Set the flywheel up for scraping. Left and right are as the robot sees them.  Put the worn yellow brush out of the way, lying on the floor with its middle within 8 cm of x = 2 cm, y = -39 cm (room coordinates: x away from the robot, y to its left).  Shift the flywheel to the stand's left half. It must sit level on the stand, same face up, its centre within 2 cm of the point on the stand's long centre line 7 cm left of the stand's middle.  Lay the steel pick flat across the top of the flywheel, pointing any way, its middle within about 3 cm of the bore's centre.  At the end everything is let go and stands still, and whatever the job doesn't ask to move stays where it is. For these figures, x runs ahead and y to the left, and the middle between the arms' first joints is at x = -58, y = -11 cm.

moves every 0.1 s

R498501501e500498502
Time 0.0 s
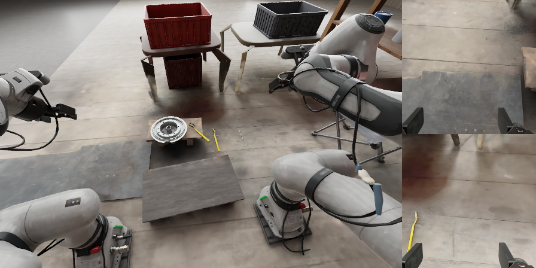C551 R586610398490586549598501518089e602564246 L369612356493587548599499517089e415564211

R493504505498499501500e501492508
R485510510497498502500e502482517
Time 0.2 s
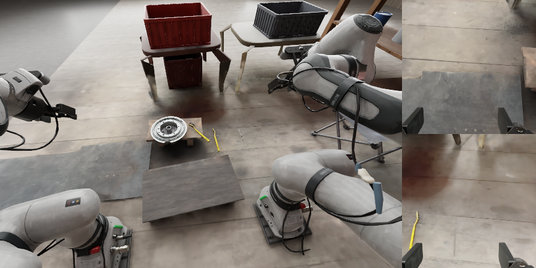C551 R585611399489587548598502519089e602562248 L369612356493587548599499517089e415564211

R477515517495497503500e502472528
R472520519494497504500e501468535
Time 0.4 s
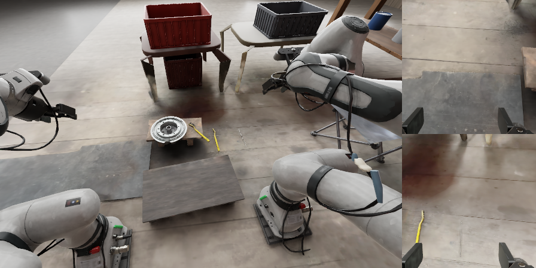C551 R580615402486589544598506521089e603557254 L369612356493587548599499517089e415564211

R467525521492497504500e499465543
R462531522492497504500e496464551
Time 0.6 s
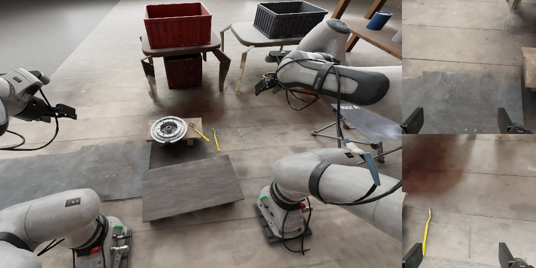C551 R575619405483590540597509522089e603552260 L369612356493587548599499517089e415564211

R457537523491497504500e492465558
R455543521490498504500e488469563
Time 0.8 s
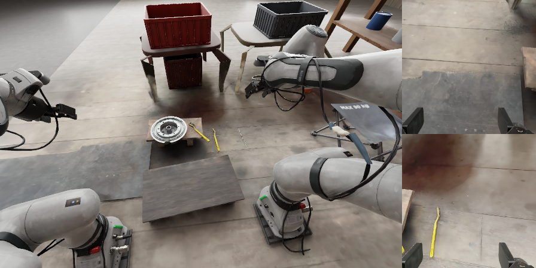C551 R563629410479593531596514524089e601543275 L369612356493587548599499517089e415564211

R454549518490498504500e484474568
R453555514490498503500e480480570
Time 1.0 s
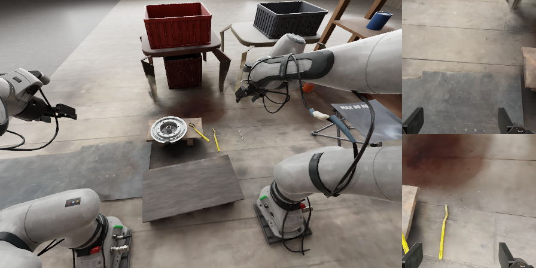C551 R556637412477594525596517524089e598539286 L369612356493587548599499517089e415564211

R455560509490499502500e476487570
R457562505490500501500e472494569
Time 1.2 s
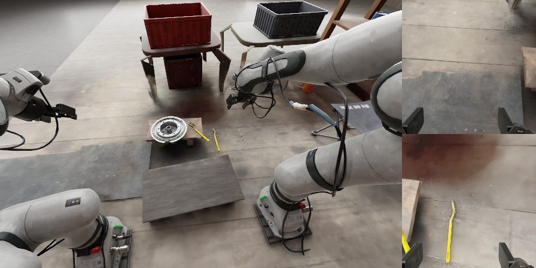C551 R544654414475596516595521523089e592536303 L369612356493587548599499517089e415564211

R461563500490501501500e470501565
R465563495491501500500e469506559
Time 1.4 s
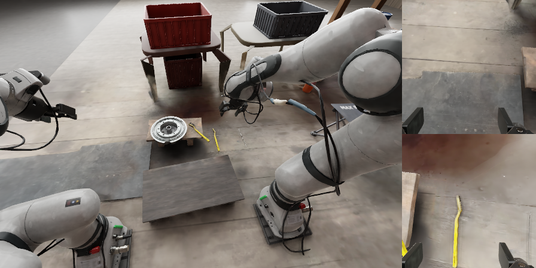C551 R537667413475597508595522520089e586536317 L369612356493587548599499517089e415564211

R471560491492501499500e469511552
R476556489493501498500e471514545
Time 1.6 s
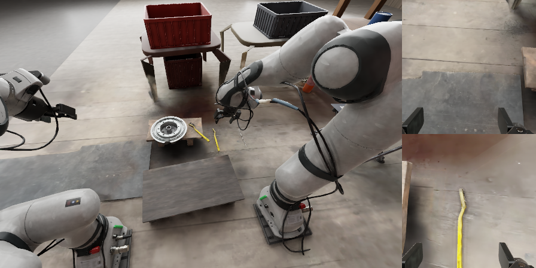C551 R532677411476597504596522519089e581538325 L369612356493587548599499517089e415564211

R481549488494501498500e474515537
R486540489496501498500e477514528
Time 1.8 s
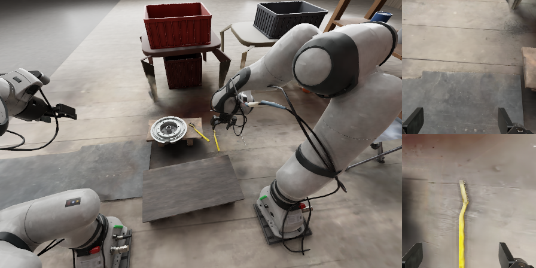C551 R527690407479598499596521517089e574541334 L369612356493587548599499517089e415564211

R491529491497501499500e484511519
R496516495e491506510
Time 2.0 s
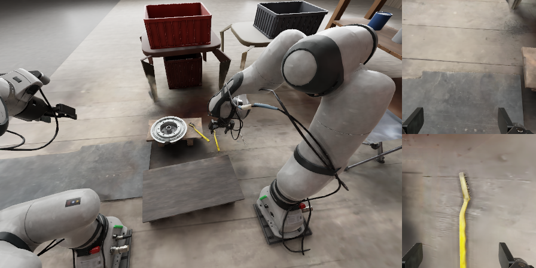C551 R526695405479598497597521516089e571543338 L369612356493587548599499517089e415564211

R499505500e497502504
hold
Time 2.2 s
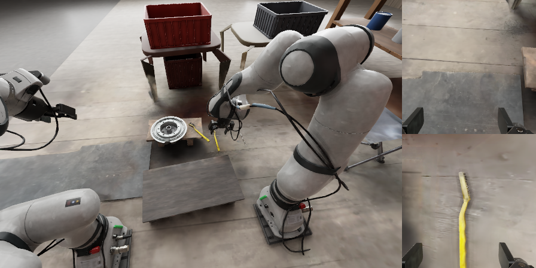C551 R526696405479598497596521516089e570544338 L369612356493587548599499517089e415564211

hold
hold
hold
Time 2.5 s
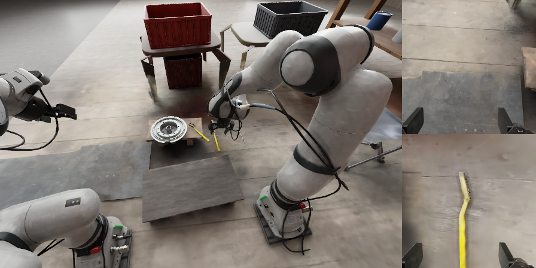C551 R526696405479598497596521516089e570544338 L369612356493587548599499517089e415564211

R498502499500500499482
R497505499500500499482
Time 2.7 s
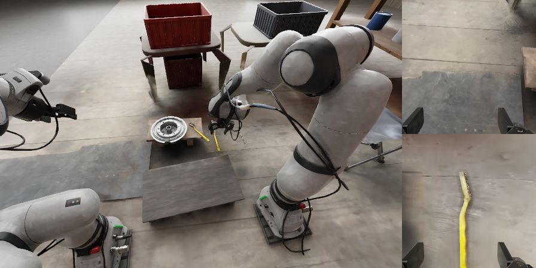C551 R525696405479598497597521516082e570544339 L369612356493587548599499517089e415564211

R497506499500500499485
R498507500500500500476
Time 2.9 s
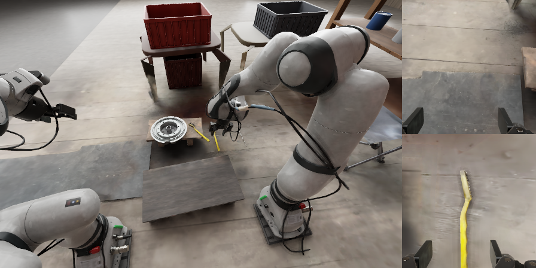C551 R525697405480598497597520516071e569544339 L369612356493587548599499517089e415564211

R496506500499500500482
R496505500500500500485
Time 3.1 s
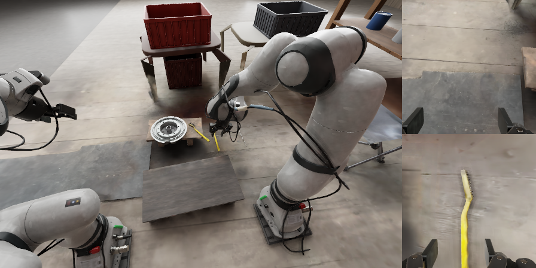C551 R524699405480598496597520516056e569545340 L369612356493587548599499517089e415564211

R496506500500500500477
R497506499500500500483
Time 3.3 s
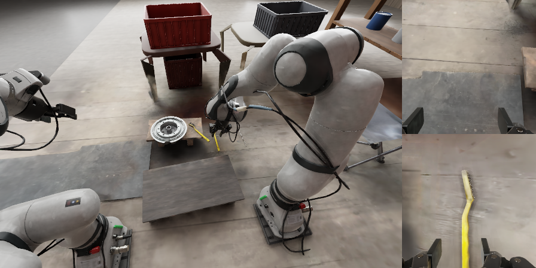C551 R524699404480598496597520516046e568546341 L369612356493587548599499517089e415564211

R497507499500500500486
R498507501500500500495
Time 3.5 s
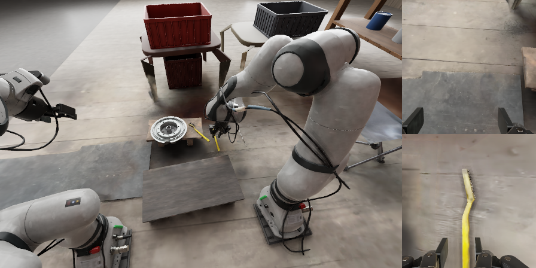C551 R523701404480598496597520516036e567546342 L369612356493587548599499517089e415564211

R498507500
R498506500
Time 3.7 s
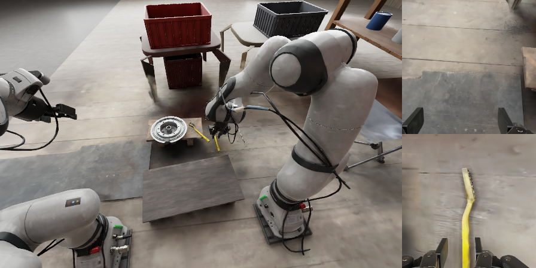C551 R523702404480598496597520516036e566547343 L369612356493587548599499517089e415564211

R498507501
R499507501
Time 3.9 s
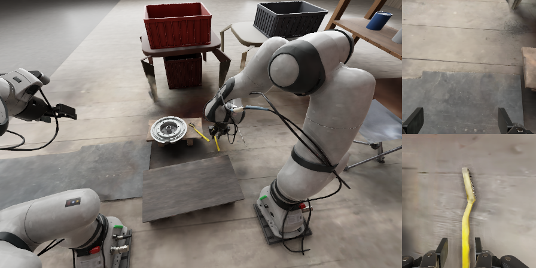C551 R523703404480598496597520516036e566548344 L369612356493587548599499517089e415564211

R499507501
R500505500
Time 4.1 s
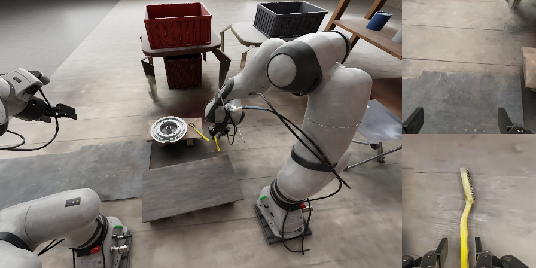C551 R523705404480598496597520516036e565548345 L369612356493587548599499517089e415564211

R499504500
R499505500
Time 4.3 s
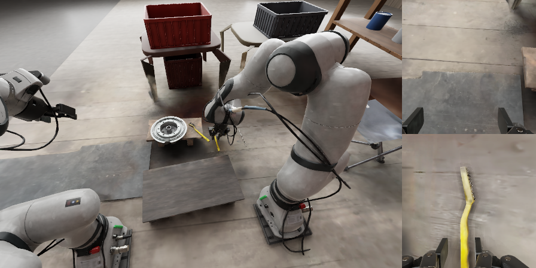C551 R523705404480598496597520516036e565549345 L369612356493587548599499517089e415564211

R499506501
R499506501
